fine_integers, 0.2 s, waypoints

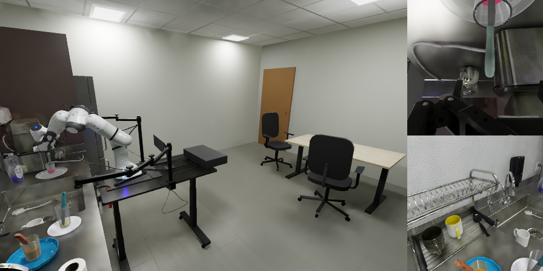R 534 -491 416, 0 -69 -73, 100 0 0, 88. Camera 267 1637 984, -54 -80 -26, -83 56 0
53442,-49072,41642,17743,17840,-7081,8800

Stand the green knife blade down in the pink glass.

done
